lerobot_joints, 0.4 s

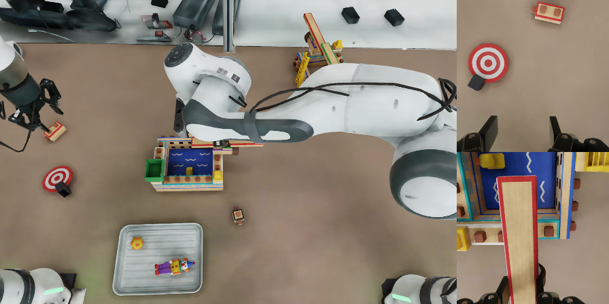R joints 37 49 27 -67 -27 97 -27, 438 8 150, -1 -27 -96, 100 5 -2, 31. L joints -24 -15 18 -142 6 127 -79, 439 496 241, -1 -1 -100, 94 -33 0, 58. Camera 11 -1 904, 45 0 -89, 2 -100 1
{"right_j1.pos": 36.6, "right_j2.pos": 49.1, "right_j3.pos": 26.6, "right_j4.pos": -67.2, "right_j5.pos": -27.4, "right_j6.pos": 97.1, "right_j7.pos": -27.1, "right_grip.pos": 35, "left_j1.pos": -23.8, "left_j2.pos": -14.7, "left_j3.pos": 18.1, "left_j4.pos": -141.9, "left_j5.pos": 5.8, "left_j6.pos": 127.1, "left_j7.pos": -79.1, "left_grip.pos": 66}

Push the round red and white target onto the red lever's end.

{"right_j1.pos": 36.7, "right_j2.pos": 49.2, "right_j3.pos": 26.4, "right_j4.pos": -67.5, "right_j5.pos": -27.6, "right_j6.pos": 97.8, "right_j7.pos": -26.8, "right_grip.pos": 0, "left_j1.pos": -23.7, "left_j2.pos": -14.6, "left_j3.pos": 18.9, "left_j4.pos": -143.0, "left_j5.pos": 5.3, "left_j6.pos": 127.6, "left_j7.pos": -76.7, "left_grip.pos": 56}
